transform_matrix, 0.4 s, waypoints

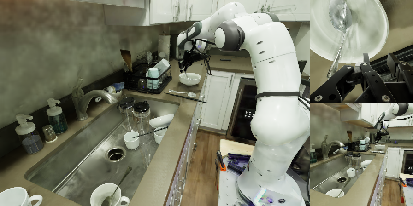R 458 -640 123, 27 -26 -93, 57 82 -7, 34. Camera 232 539 479, 32 -82 -47, -93 -36 0
matrix: -0.776 0.570 0.271 0.458 0.509 0.819 -0.265 -0.640 -0.373 -0.068 -0.926 0.123; gripper: 0.034

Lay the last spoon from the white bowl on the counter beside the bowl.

matrix: -0.485 0.824 0.295 0.460 0.708 0.567 -0.421 -0.742 -0.513 0.005 -0.858 0.123; gripper: 0.035
